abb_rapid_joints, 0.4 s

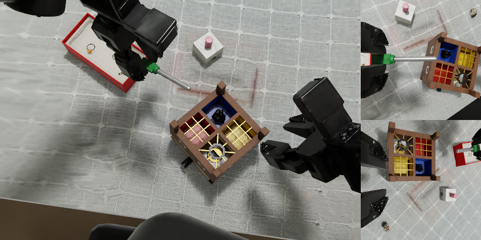R joints -72 -67 89 -134 -97 47 -31, 339 -119 163, 33 37 -87, 74 -67 0, 39. L joints 64 150 32 -91 45 -2 -42, 449 145 153, -11 -27 -96, -88 47 -3, 20. Camera 154 39 867, 26 4 -97, 14 -99 0
T_ROB_R: MoveAbsJ [-72.4,-67.1,89.0,-134.4,-96.5,46.8,-31.1], vmax, fine, tool0;
T_ROB_R: g_MoveTo 39.1;
T_ROB_L: MoveAbsJ [64.1,150.4,32.4,-91.4,45.4,-2.3,-42.5], vmax, fine, tool0;
T_ROB_L: g_MoveTo 19.7;

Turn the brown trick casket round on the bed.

T_ROB_R: g_MoveTo 39.8;
T_ROB_L: MoveAbsJ [60.0,159.8,29.5,-95.2,36.0,2.6,-42.0], vmax, fine, tool0;
T_ROB_L: g_MoveTo 0.0;
